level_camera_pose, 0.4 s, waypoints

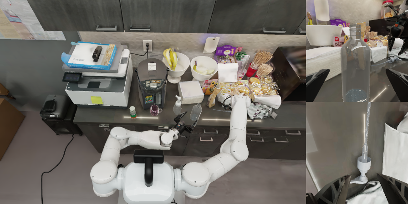R 596 1138 701, 29 90 32, 5 -35 94, 38. L 257 1110 630, 71 0 70, 70 0 -71, 86. Camera 1209, -1 82 57, 100 1 0
R649784425529590532505465594038 L564778408571500570570500429086

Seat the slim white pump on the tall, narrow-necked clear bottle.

R650786426531590531508465593038 L567778410570500571571500430087
